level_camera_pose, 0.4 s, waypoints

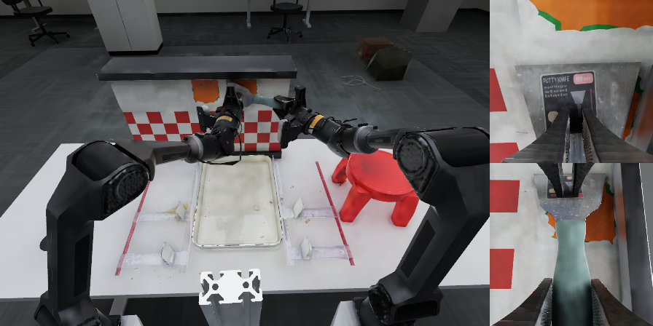R 94 357 608, -57 0 82, -1 -100 -1, 27. L -22 361 645, 21 -1 98, 0 -100 -1, 9. Camera 637, 0 70 72, 100 1 0
R524589402443500582499400499027 L494590411521499598500400499009

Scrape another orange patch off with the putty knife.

R516588400439499579499400498000 L489590414519499598499400499009
